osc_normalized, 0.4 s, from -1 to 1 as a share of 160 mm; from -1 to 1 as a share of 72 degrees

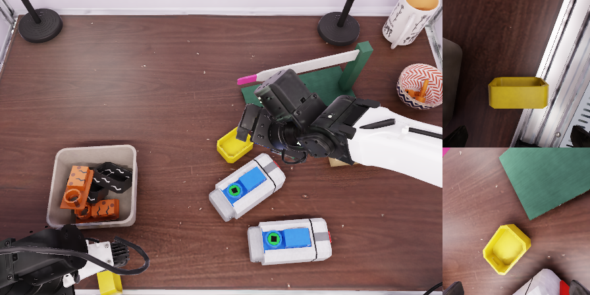R 325 -84 100, 41 28 -87, -17 -91 -38, 94. L 59 227 95, 8 -25 -97, -95 -32 0, 94. Camera 3 0 723, 43 0 -90, 0 -100 0

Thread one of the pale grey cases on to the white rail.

[-0.191, -0.099, -0.102, 0.055, 0.413, -0.165, -0.99, 0.000, 0.000, 0.002, -0.002, -0.001, -0.002, -1.00]
